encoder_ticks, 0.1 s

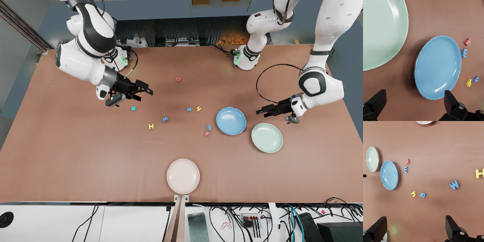R joints 13 -4 13 -125 47 129 -3, 471 -160 315, -1 60 -80, 2 -80 -60, 89. L joints 10 11 0 -132 -45 126 41, 492 496 118, 1 -59 -80, 3 -80 59, 88. Camera 828 32 935, -34 -3 -94, 0 100 -3
2194,2008,2199,629,2584,3519,2011,89,2163,2175,2046,545,1539,3476,2518,88

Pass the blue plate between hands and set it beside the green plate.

done
